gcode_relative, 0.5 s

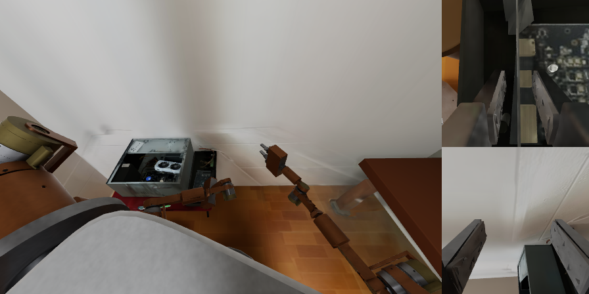R 704 41 276, 64 76 -10, -4 -10 -99, 44. L 393 312 37, -18 55 -82, 95 32 0, 17. Base. Head 23 49. Camera 114 22 919, 60 28 -75, 38 -92 -4

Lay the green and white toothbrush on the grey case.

T1 G91 G1 X0.0 Y0.0 Z0.0 A0.0 B0.0 C0.0 S44.0
T2 G91 G1 X0.8 Y-5.2 Z15.3 A0.2 B0.2 C0.0 S16.3
